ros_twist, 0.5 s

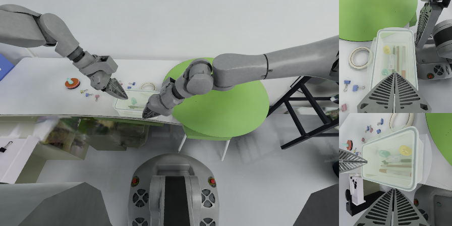R 374 139 71, 10 59 -80, -7 -80 -60, 0. L 463 242 93, -3 -43 -90, -100 8 -1, 0. Base. Head 0 57. Camera 45 25 607, 54 0 -84, 0 -100 0

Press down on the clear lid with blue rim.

right_twist: {linear: {x: 0.073, y: -0.097, z: 0.060}, angular: {x: 0.01, y: 0.03, z: 0.05}}
right_gripper: {position: 0.000}
left_twist: {linear: {x: 0.002, y: -0.002, z: 0.003}, angular: {x: -0.01, y: -0.01, z: 0.00}}
left_gripper: {position: 0.000}
cmd_vel: {linear: {x: 0.000, y: 0.000}, angular: {z: 0.002}}
head: {pan: 0.00, tilt: 0.00}
